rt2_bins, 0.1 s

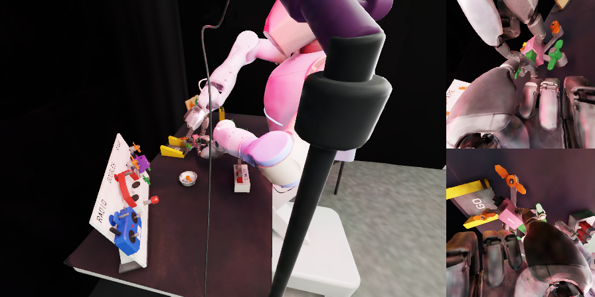R 494 1 100, 14 -20 -97, -86 -51 -2, 27, tips -51 -71 199, -48 -107 199, -28 -75 101, -8 -76 93, 11 -84 84. L 469 49 100, 65 -76 -10, -6 8 -100, 15, tips -44 84 192, -44 106 191, -28 79 96, -7 80 91, 13 87 82. Camera 236 816 597, 12 -82 -55, -99 -15 0

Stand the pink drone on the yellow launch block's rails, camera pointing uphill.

0 128 128 128 128 128 128 204 128 128 128 128 128 128 128 128 128 128 128 128 128 128 128 128 128 128 128 128 128 236 128 128 128 128 128 128 128 128 128 128 128 128 128 128 128
